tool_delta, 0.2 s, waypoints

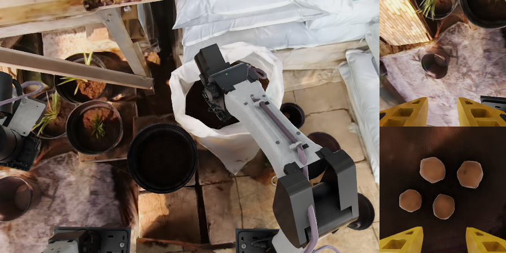R 86 666 220, 9 98 18, 60 9 -79, 37. L -354 491 67, -39 92 7, 88 40 -25, 25. Camera 881, -1 97 22, 100 1 0

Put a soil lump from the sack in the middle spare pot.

R505501531498503500502 L500501500500499501501
